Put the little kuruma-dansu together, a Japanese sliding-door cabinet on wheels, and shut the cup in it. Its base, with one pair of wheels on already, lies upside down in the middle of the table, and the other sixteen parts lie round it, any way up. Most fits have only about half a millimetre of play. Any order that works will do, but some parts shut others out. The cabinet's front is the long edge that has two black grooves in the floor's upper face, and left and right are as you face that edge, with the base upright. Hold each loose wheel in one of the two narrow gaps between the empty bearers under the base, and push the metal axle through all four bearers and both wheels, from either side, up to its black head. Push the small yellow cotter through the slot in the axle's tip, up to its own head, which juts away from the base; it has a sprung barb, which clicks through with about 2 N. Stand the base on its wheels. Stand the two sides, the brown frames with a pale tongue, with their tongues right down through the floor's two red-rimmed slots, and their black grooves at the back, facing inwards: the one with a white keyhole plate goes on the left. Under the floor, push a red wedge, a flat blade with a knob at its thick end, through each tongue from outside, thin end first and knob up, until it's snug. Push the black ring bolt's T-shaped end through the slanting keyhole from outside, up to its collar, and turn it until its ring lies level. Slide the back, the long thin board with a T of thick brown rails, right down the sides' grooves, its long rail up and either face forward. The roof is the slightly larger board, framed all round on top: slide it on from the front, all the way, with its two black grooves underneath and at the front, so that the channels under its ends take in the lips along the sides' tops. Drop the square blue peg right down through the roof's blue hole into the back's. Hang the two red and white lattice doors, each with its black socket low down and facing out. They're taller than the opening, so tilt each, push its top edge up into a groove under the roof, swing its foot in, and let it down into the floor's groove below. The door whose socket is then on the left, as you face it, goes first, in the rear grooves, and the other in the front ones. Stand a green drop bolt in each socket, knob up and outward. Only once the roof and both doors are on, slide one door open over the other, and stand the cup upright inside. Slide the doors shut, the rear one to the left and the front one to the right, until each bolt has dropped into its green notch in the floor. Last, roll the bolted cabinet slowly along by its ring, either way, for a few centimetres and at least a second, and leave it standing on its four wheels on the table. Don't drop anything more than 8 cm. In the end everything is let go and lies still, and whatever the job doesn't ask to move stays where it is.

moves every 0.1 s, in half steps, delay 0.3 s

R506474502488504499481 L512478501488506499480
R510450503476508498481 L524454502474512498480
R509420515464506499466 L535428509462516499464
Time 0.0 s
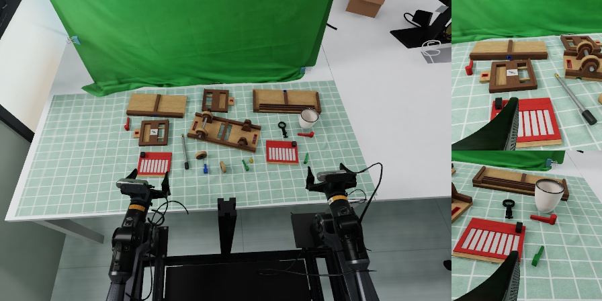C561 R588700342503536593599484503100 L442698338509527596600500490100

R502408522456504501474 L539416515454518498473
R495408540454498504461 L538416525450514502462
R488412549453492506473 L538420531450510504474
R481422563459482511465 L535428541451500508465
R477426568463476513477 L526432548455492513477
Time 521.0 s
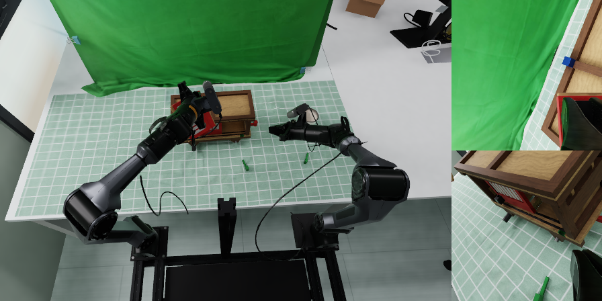C561 R544693376423550541562543566000 L488661382517554583531577444014

L591588445493550544490
L583592440494552548490
L579592438496552550490
L569594441498554552490
L559594442500552554490
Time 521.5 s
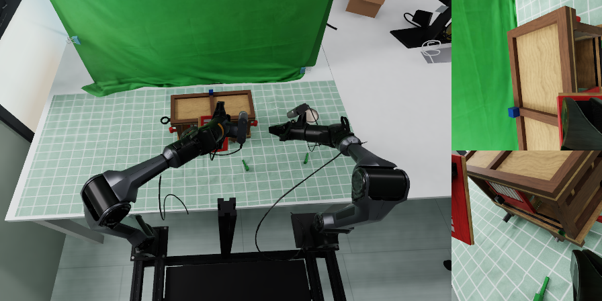C561 R544693376423550541562543566000 L508679372527566570486575435014

L542592455504550556490
L529590464505548559490
L507584490509544563490
L491576511513542565490
L475566536515540567490
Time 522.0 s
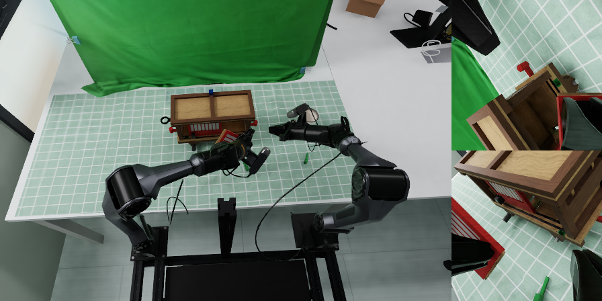C561 R544693376423550541562543566000 L521697361527576559443562447014

L468558552517538569490
L459554565515536569490
L452550577515536571490
L451534583511530561490
L455516585508524549490
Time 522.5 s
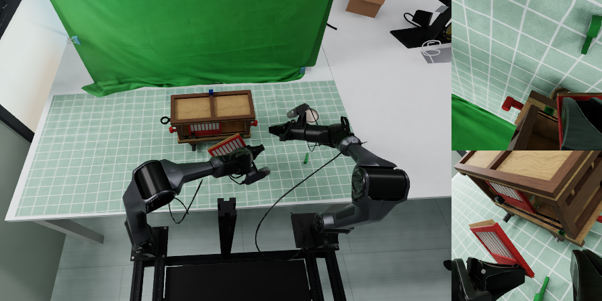C561 R544693376423550541562543566000 L522713363512581557410533473014

L467500560506514531490
L475494534505506518490
L481492517503500512490
L483492509503500510490
L483492507503500508490
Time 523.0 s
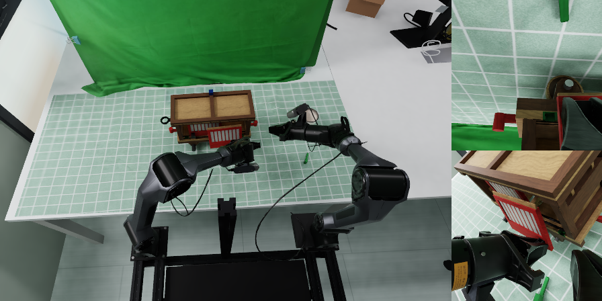C561 R544693376423550541562543566000 L516721377499580560400505491014

L483492507503498508490
L486494505504500506490
L490494503
L496496502
L496498500
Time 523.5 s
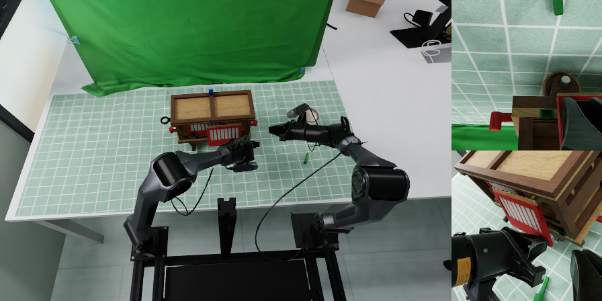C561 R544693376423550541562543566000 L515720378496580560400501491014

hold
hold
hold
hold
hold
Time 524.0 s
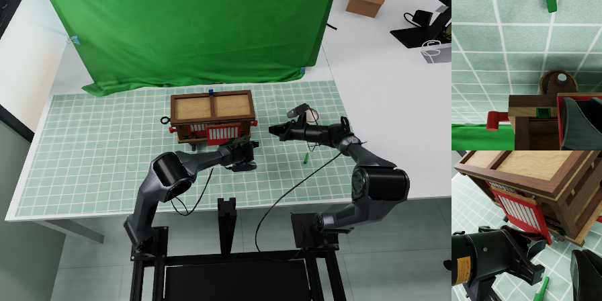C561 R544693376423550541562543566000 L514720378495579561400500492014

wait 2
L500496504
L499492510
L499490512
L501488516
L501490512
L502494506
hold
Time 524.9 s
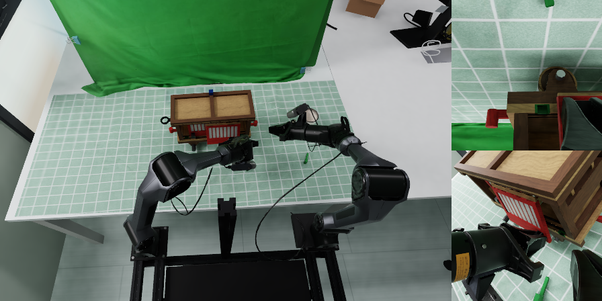C561 R544693376423549541562543566000 L514719379495579561400500493014

hold
hold
hold
hold
hold
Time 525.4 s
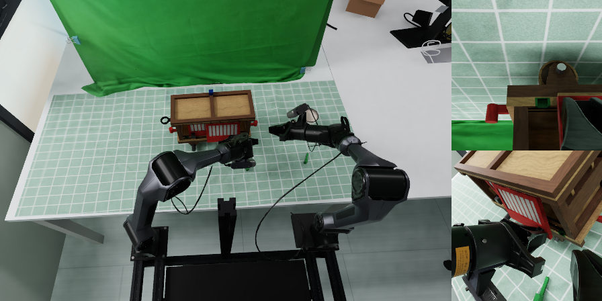C561 R544693376423549541562543566000 L514718380496579561400500493014

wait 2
L500498500
L500496500
L500492500
L500490502500498500490
L500492500
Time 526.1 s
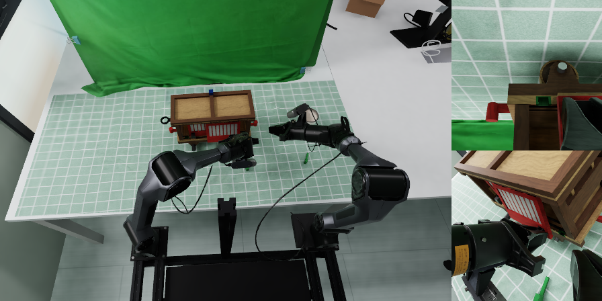C561 R544693376423549541562543566000 L514718380496579561400501492014

L500494498
L500494496504500500490
L502494494
L500494498506500500490
L498494502506500500490
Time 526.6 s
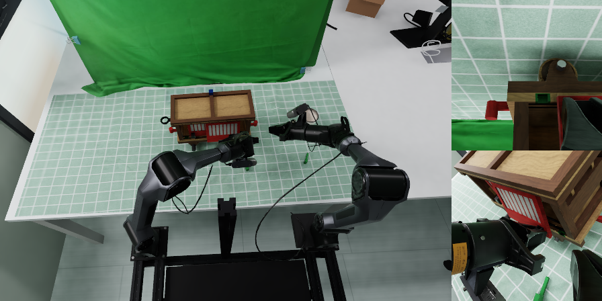C561 R544693376423549541562543566000 L514717381495579561400500491014

L500494502506500500490
L500494502506500500490
L500494502
L500496500
hold
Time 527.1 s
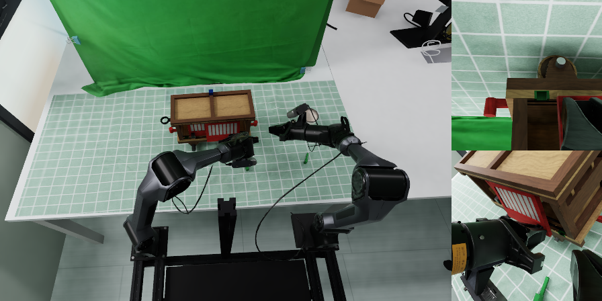C561 R544693376423549541562543566000 L514716381494578562400501490014

hold
hold
hold
hold
hold
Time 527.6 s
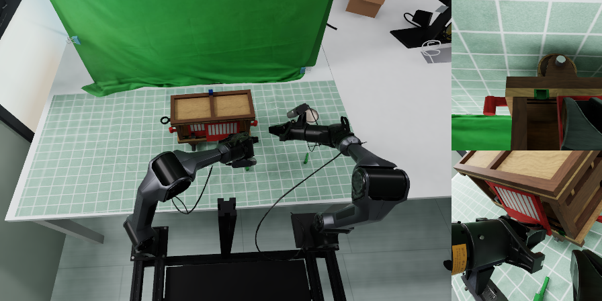C561 R544693376423549541562543566000 L514716381494577563400500490014

L502498498
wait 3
L502494502504502500490
L500492504508502501490
L500492506512502501490
L499494510514500501490
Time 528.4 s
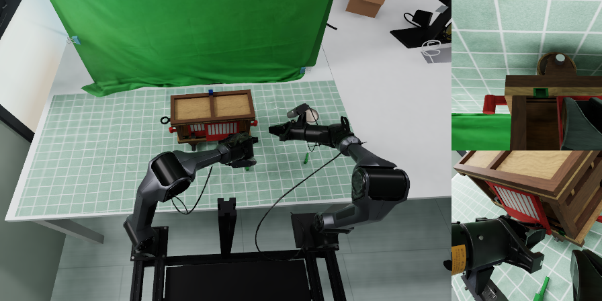C561 R544693376423549541562543566000 L513716381494577564400500491014

L499496512514500501490
L499496512514500501490
L499498514514498501490
L501498516516498501490
L501502514512498501490
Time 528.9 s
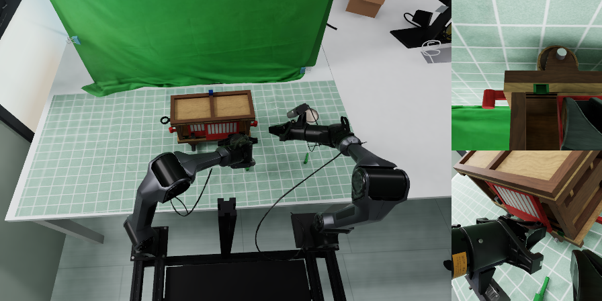C561 R544693376423549541562543566000 L513716382494571570400500492014

L501506510508498501490
L499510508
L500512506
L500512506
L499512508504500502490
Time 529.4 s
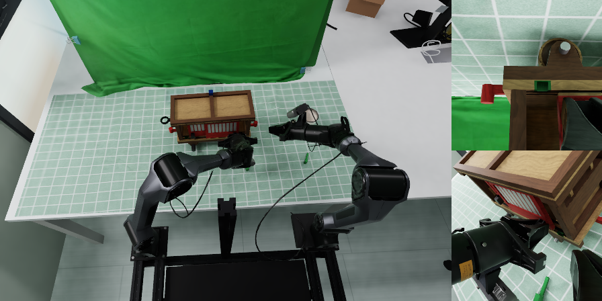C561 R544693376423549541562543566000 L513716384494567574400501491014

L499512508
L499512508506500502490
L497512508
L497512508506500502490
L497512508506500502490
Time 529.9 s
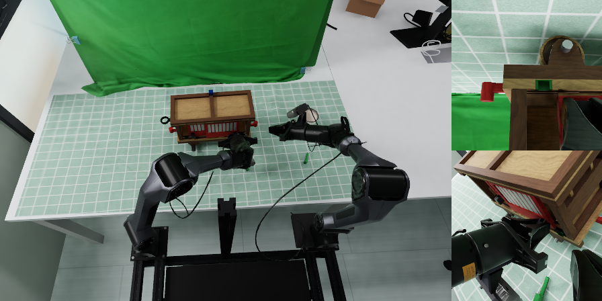C561 R544693376423549541562543566000 L513716385494564576400501491014

L497512508506500502490
L498512504502500504490
L498512502498500504490
L498512500494500504490
L498512500492500503490
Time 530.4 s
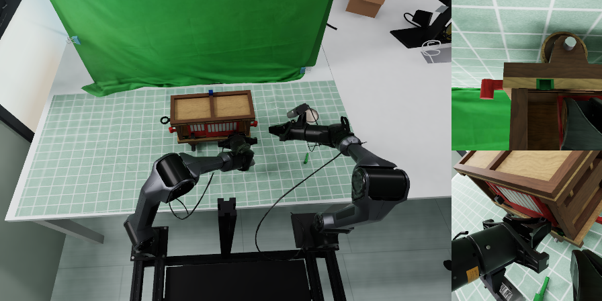C561 R544693376423549541562543566000 L513717386494561579400502491014

L498510500494500502490
L498510502
L498510502
L498508502
L498508502
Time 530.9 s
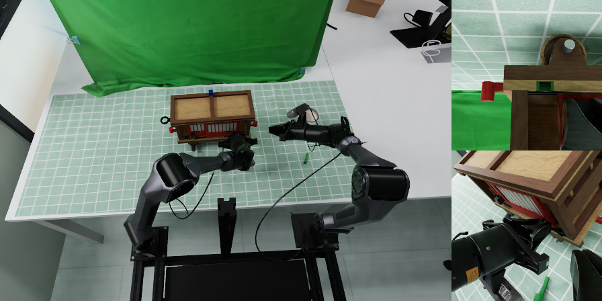C561 R544693376423549541562543566000 L513717385494562578400501491014

L500508500
L502506500
L500506500
hold
hold
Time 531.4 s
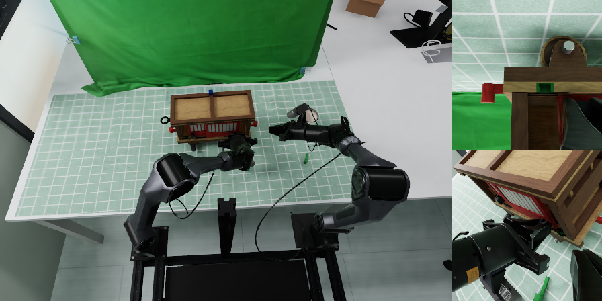C561 R544693376423549541562543566000 L513717385494563577400500492014

hold
L500502500500500500514
L500502500500500500514
L500502500500500500511
hold
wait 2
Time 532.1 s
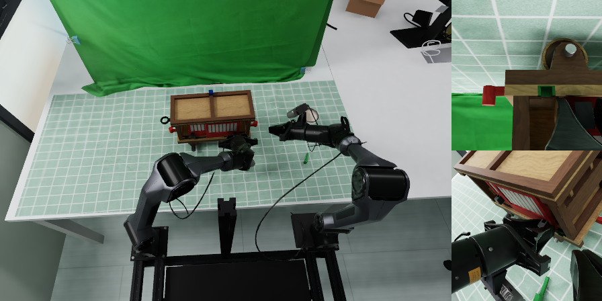C561 R544693376423549541562543566000 L514718385494563577400501492026

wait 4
L500480478
L502462454
L472450446496492498500
L446444448494484494500
R482520477484494495514 L407454461491474491500
R466538453469488490508 L384466471487468489500
R457558428454486478510 L368476474485462487500
R460570419448486468506 L362482469485460485500
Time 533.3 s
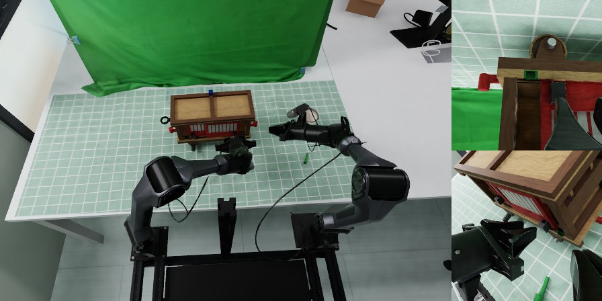C561 R543693376423550540562543566002 L509711378492565575401504487026

R472570424453490458511 L365488459485460483500
R483566431457494455507 L367492454485460483500
R496560446468500451508 L370496448486456479500
R504556454476504448506 L372498442486452475500
R510550471486510447507 L379500434486446469500
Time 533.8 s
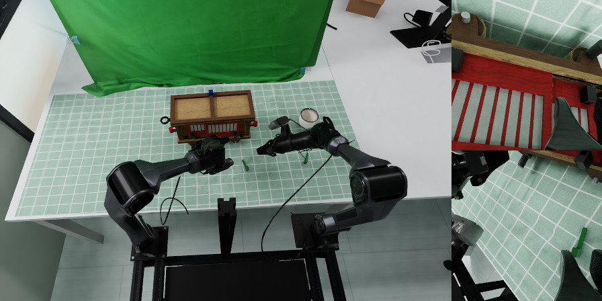C561 R533706357432573508564553555021 L480707371481574564410512459026

R513544483494512447505 L387502431487442465500
R512534497504516452505 L403502430489442461500
R508528507511516457500 L417502431491442459500
R500520520521518462500 L435500437493442457500
R492512527529518466500 L448498442495442456500
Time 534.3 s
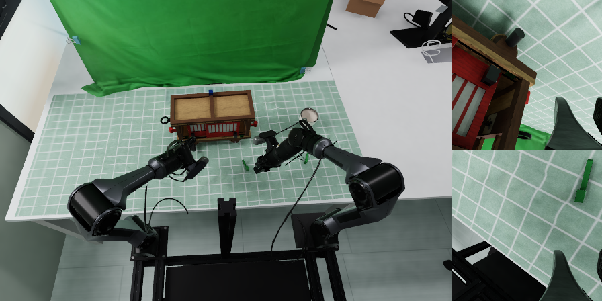C561 R534716346463593496582535546032 L455706358477584548436524427026

R479504536534518477500 L462492449500442454500
R469496540539518483500 L471490454502444454500
R455498543541514493500 L481484460504446452500
R447502542540512499500 L487478467506446452500
R457502535528506502500 L494474475510448451500
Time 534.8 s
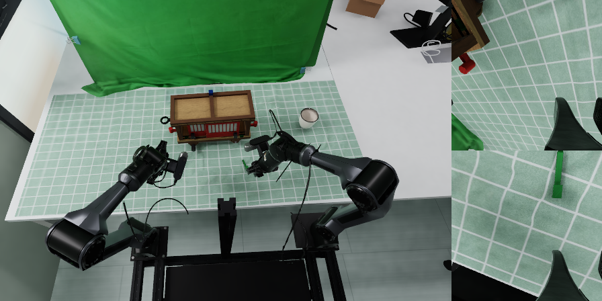C561 R534719346486598511591509540033 L444705349484590540475535410026

R472498526516502505500 L500470480512448451500
R483496519508500505500 L501468488512448449500
R485496515506498504500 L502466494514448449500
R485496513506498504500 L504462502514448449500
R485496513506496502500 L503460508516450449500
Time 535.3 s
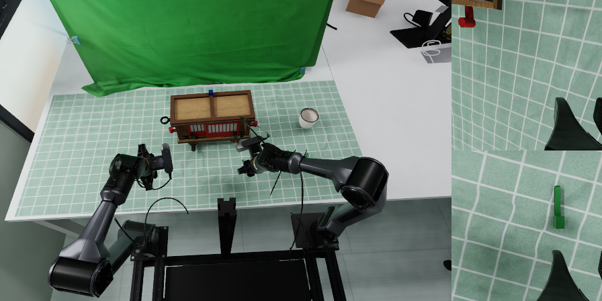C561 R529720350491595529594498534033 L441700343498591542524541412026

R487496511504498502500 L501456518516450449500
R491498507 L498452526518450449500
R496500502 L491446533518450449500
L485442539520450449500
L474442546520452449500
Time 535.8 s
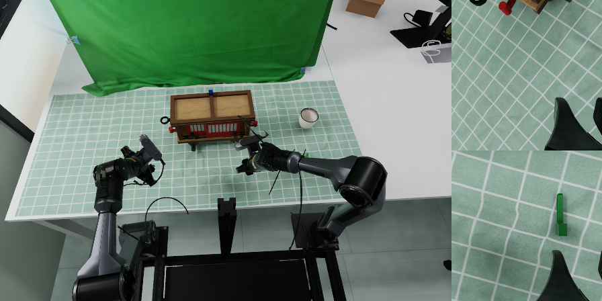C561 R527719352490594531594499535033 L440694345511585552567532434026

L468442550520452449500
L466450546518460455500
L465458541515466461500
L480472527510480475500
L493484515505492486500
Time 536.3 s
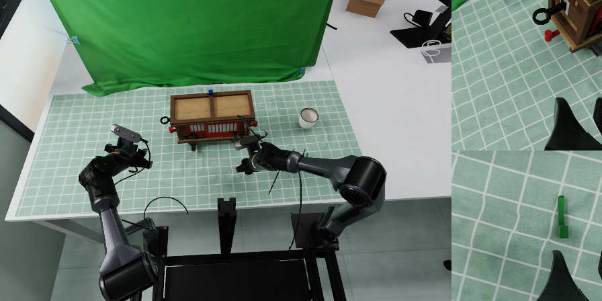C561 R527719352489594532594499535033 L433683354515571569595509470026

L502490506502498494500
L504492504
L504492504
L504492504
L504494502
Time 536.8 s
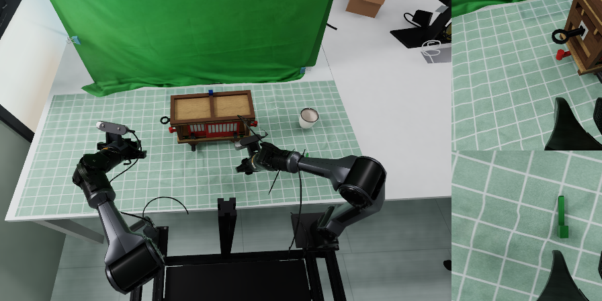C561 R527719352489594532594499535033 L430680357515567573598501479026

L504498502
hold
hold
hold
R500516506
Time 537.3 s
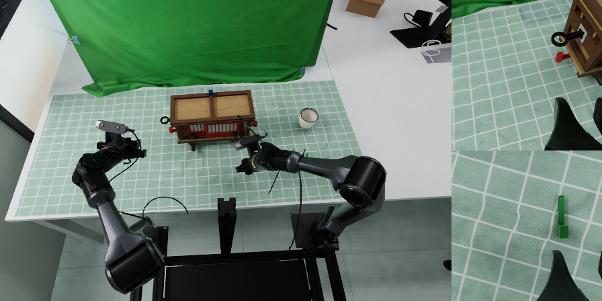C561 R527719352489594532594499535033 L430679357515567573598500479026

R497534512
R493546515
R495550518
R501536514
R503532512
R503530512
